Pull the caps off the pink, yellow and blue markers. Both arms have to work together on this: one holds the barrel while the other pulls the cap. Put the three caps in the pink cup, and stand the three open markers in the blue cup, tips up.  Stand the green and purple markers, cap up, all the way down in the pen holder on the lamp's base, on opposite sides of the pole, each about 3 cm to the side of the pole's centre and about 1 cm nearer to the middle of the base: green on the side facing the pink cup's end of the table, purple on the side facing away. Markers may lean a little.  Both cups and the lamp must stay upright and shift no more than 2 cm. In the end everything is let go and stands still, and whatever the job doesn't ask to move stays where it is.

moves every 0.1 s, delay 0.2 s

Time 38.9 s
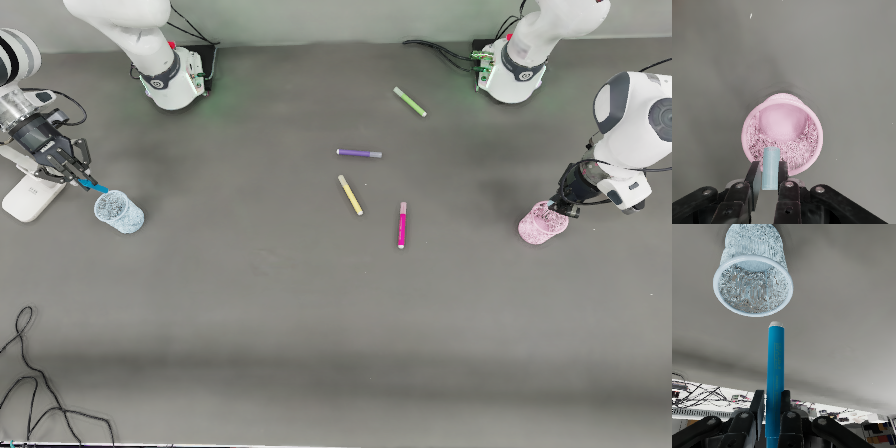C570 R350710353552566447576493565015e359596474 L624728344497600501473500404016e639597442

R483515497503501503490 L507500492499501497490
R484512496502501503490 L505498492
R485511496502501503490 L504497492
R485510495502501503490 L503497492
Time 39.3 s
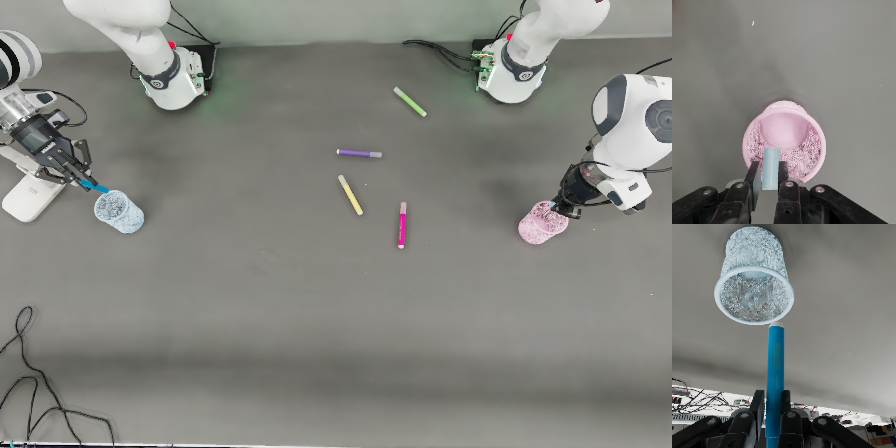C570 R349712354552567447576492564015e359596472 L625730344499600501473501404016e637597441

R485510495502501503490 L503497492
R487509496502500503490 L503497492
R490506495 L503496493
R494503496 L502496495
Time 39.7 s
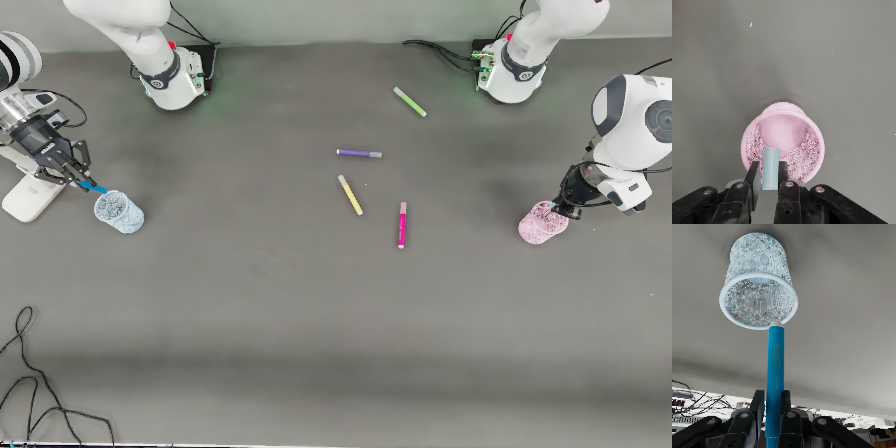C570 R347713354550568447577492563015e359596471 L626730343499600500473500404016e637597441

R497501497 L501498497
hold
R502498501
R503498502 L500500502
